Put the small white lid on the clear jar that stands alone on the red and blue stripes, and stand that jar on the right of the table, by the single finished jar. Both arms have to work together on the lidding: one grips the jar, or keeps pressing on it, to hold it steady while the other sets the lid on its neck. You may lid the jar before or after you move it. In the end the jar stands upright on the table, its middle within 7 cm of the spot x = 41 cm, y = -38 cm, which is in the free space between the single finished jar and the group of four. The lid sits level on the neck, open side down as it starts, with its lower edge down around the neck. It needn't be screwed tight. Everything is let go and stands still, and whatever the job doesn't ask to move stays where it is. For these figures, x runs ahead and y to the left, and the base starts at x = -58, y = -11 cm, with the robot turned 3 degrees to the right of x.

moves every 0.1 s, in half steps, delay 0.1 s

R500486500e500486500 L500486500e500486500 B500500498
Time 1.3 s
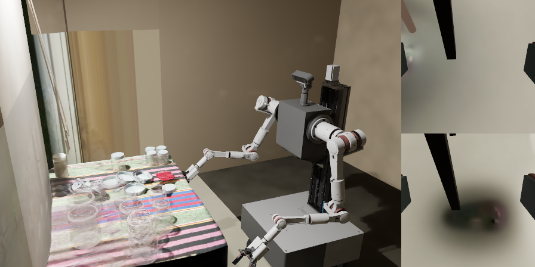C519 R461786785428565475469502595078e600748838 L545803604430568477467498594079e687750646 E500530

R502472494e501472498 L494464504e501472498
R502466494e501466498 L494458504e501466498
R501466498e501466498 L495460502e500466500
R501464498e501466498 L495460502e500464500
R501464496e501464498 L497460501e501464498
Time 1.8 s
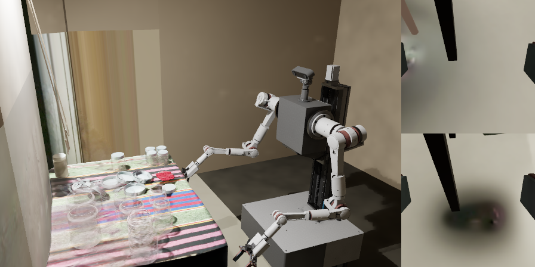C519 R461779785428565476469502595078e600741838 L546797604431568477467498594079e687744646 E500530

R501464496e501466498 L497460501e501464498
R501466496e501466498 L497460503e500466500
R501466496e501466498 L497460503e500466500
R501464498e501466498 L496460501e501464498
R501464496e501464498 L496460501e499464497
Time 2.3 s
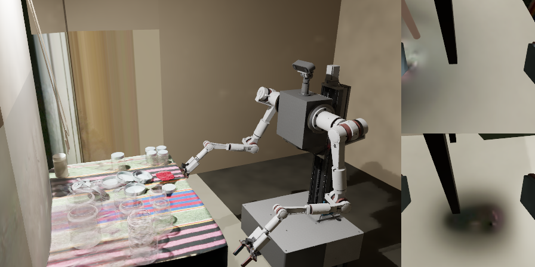C519 R461770785428565476469502595078e600732838 L546787604431568477467498594079e687734646 E500530

R501466496e501466498 L497460503e500464500
R501466498e501466498 L497460503e500466500
R501464498e501466498 L497460503e501466498
R501464496e501466498 L495460502e501464498
R501464496e501464498 L496460501e500464500
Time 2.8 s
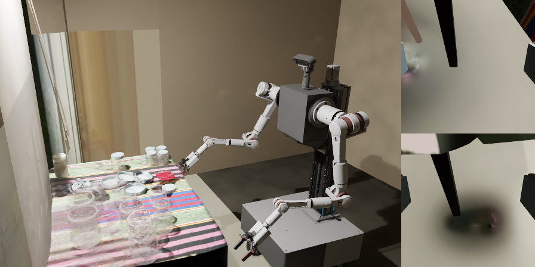C519 R461761786428565476469502595078e600723838 L546778604431568477467498594079e687726646 E500530

R501464496e501464498 L497460501e500464500
R501466496e501466498 L497460501e501466498
R501466496e501466498 L497462503e501466498
R501466498e500466500 L497462503e500464500
R500464500e500464500 L495460502e500464500
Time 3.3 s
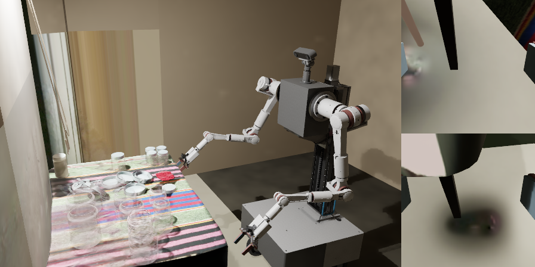C519 R461752786428565476470502595078e600715838 L546769604431568477467498594079e687717646 E500530

R500464500e500466500 L496460501e499464497
R501472498e500472500 L497466501e501472498
R500486500e500486500 L497480503e500486500
Re503492499 L497492503e500492500
Re503492499 L495494502e500492500
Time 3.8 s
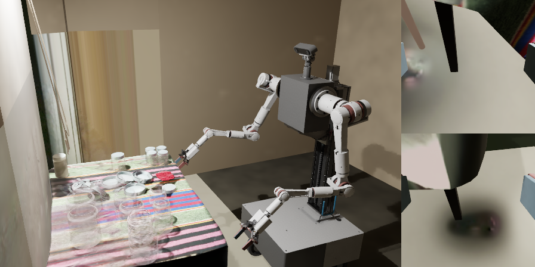C519 R461747785428565475470502595078e600710838 L546764604430568477467498594079e687713646 E500530

Re502492501 L495494502e500492500
Re502492501 L497494501e500492500
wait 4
R519484475501494498500 L495476515499506502500
R537468454503488497500 L491452531499510502500
R554452432505482498500 L488430547499516502500
R566442415506478496500 L483414555499520504500
R570440410506478494500 L483408555499520504500
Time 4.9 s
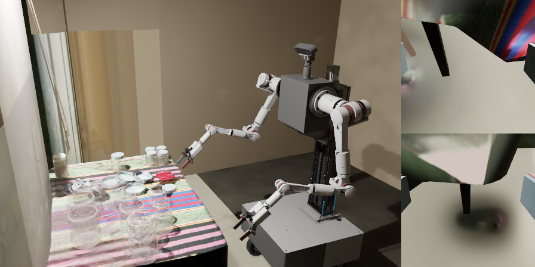C519 R472738772434569469458500591078e599710835 L543750613427567485478498598079e687712641 E500530

R568438409506478496500 L482408557499520504500
R568436409504476495500 L480408557498520506500
R567436411504476495500 L478408556501520504500
R565436411506478496500 L477408553499520504500
R568438409506478496500 L473406552498520506500
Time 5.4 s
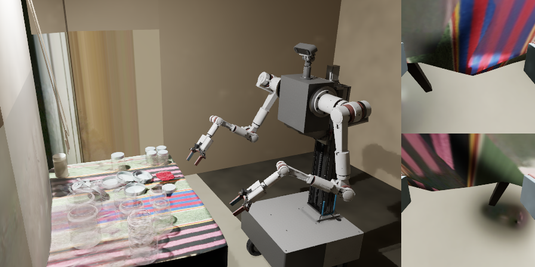C519 R490724750446574461441499581078e595708827 L538728627424565498495498600079e681710633 E500530

R569436407503476497500 L473406554499520504500
R569436407504476495500 L471406553499520504500
R570434410506478494500 L469404553499520504500
R570434410506478496500 L468404550499520504500
R568436409506476496500 L466404549500520506500e437452461
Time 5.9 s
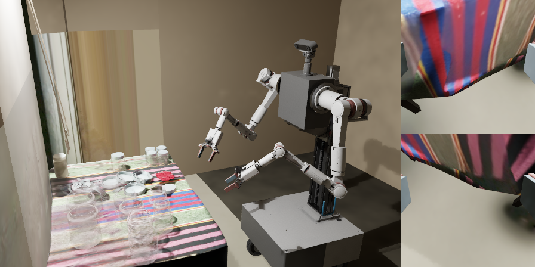C519 R511706723460579454423499564078e588699810 L530701644422562514517499599079e665700624 E500530

R570436410506476494500 L466404548499520504500e425456461
R558444421503480497500 L467422539497516503500
R548454434501484498500 L470432532499514504500
R533468454501490498500 L479454522501510503500
R521476469503492499500e469478487 L485466514499506504500
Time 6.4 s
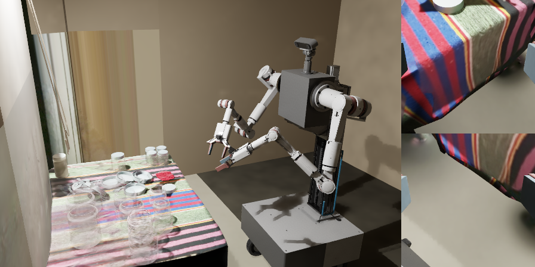C519 R525694705471582452414499551078e583690796 L523683654424560524530500595079e650692618 E500530

R512488485e472486501 L495484509
R498496499 L499494502
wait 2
B505498502
B509495505
B513493506
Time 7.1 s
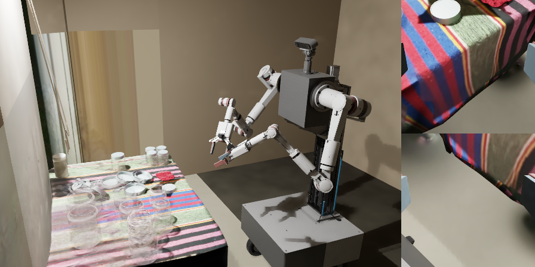C519 R527692702472583451412499548078e578688794 L521680655423559525532501595079e646690617 E500530

B516492507
B517491508
B517491508
B517491508
B517491508
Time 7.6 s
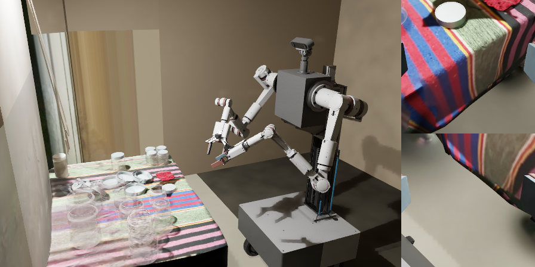C519 R522692700473583451412499547078e573688794 L517680653423559524531501595079e643690618 E500530

B517491508
B517491508
B517491508
B517491508
B518491508
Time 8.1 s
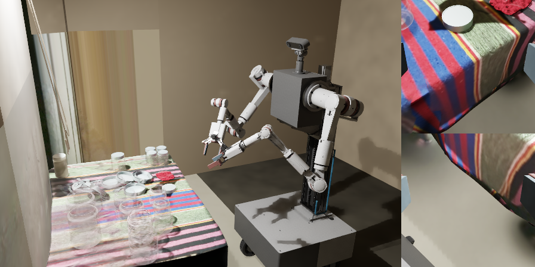C519 R516692698474583450411499545078e566688793 L513680651423559523529501596079e639690618 E500530

B518491508
B518491508
B517491507
B517491507
B517491508
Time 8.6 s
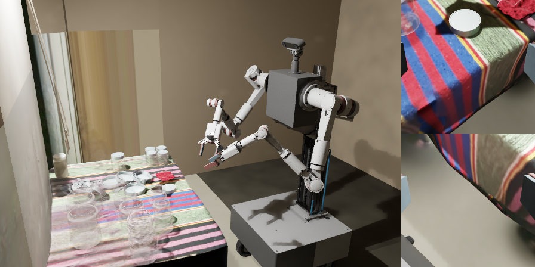C519 R511692696475583450410499543078e559688791 L508680649422559521527501596079e636690618 E500530

B517491508
B517491508
B517491508
B517491508
B517491508
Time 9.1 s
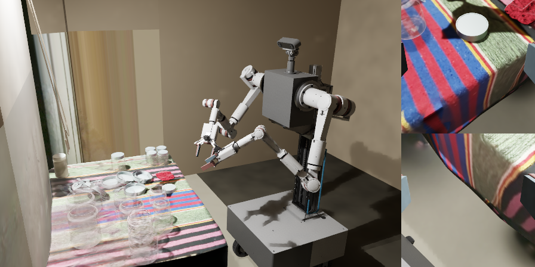C519 R507692694476583449409499542078e552688790 L504680646422559520525501597079e632690618 E500530

B517491508
B517491508
B517491508
B517491508
B517491508
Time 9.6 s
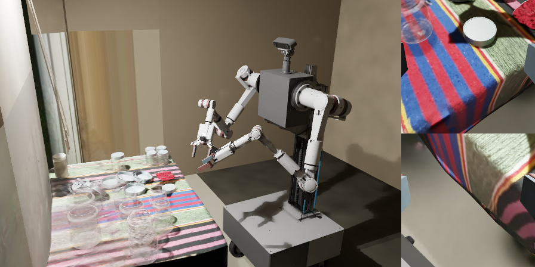C519 R501692691477583449408499540078e545688788 L500680644421559518523501597079e629690618 E500530

B517491508
B517491507
B517491508
B517491508
B517491508
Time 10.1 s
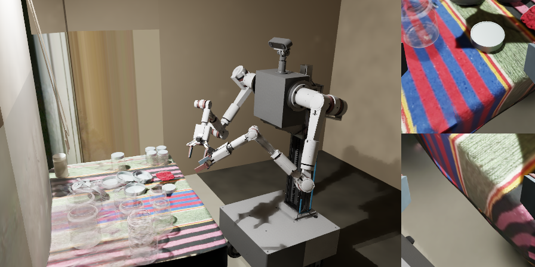C519 R496692689478583448408499538078e538688787 L496680641421559517521501598079e625690618 E500530

B517491508
B517491508
B517491508
B517491507
B517491507
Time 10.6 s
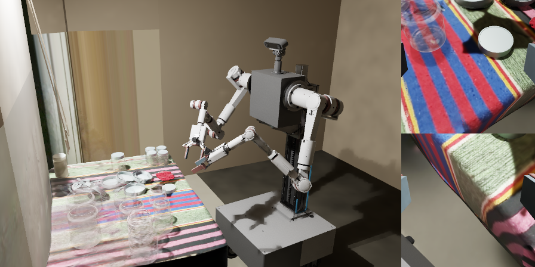C519 R491692686479583448407499536078e531688785 L492680639421559515519501598079e621690618 E500530

B517491508
B517490508
B517490508
B517490508
B517491508
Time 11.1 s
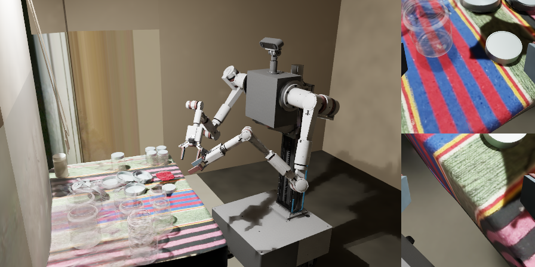C519 R487692684480583448406499535078e525688783 L488680636420559514518501598079e618690618 E500530

B517491508
B517491508
B517491508
B517491508
B517491508
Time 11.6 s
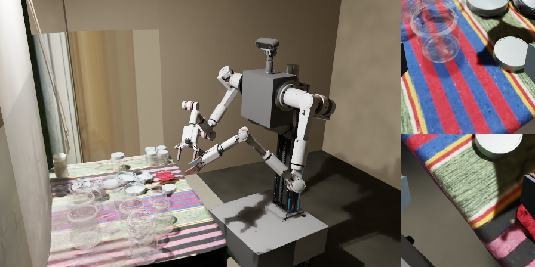C519 R481692681481583447406499533078e518688781 L484680633420559512516501599079e614690618 E500530

B517491508
B517491508
B517491508
B517491508
B517491508
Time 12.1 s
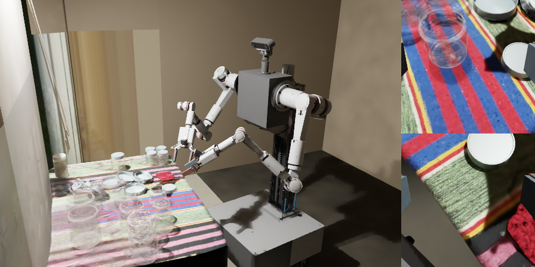C519 R477692678482583447405499531078e511688779 L480680631420559510514501599079e611690617 E500530

B517491508
B517491508
B517491507
B517491507
B517491508
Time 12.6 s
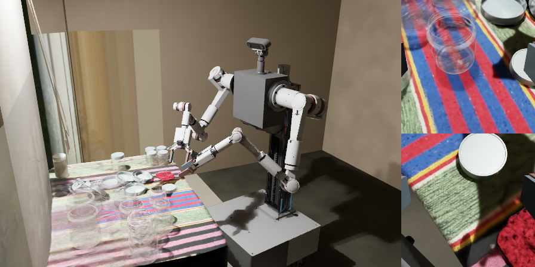C519 R472692675483583447404499529078e504688777 L476680628420559509512501599079e607690617 E500530

B517491508
B517490508
B517490508
B517490508
B517491508
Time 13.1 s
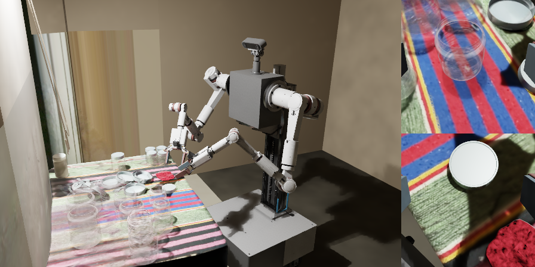C519 R468692672484583446404499527078e498688774 L473680625420559508510501599079e604690617 E500530

B516491508
B516491508
B516491508
B517491508
B517491508
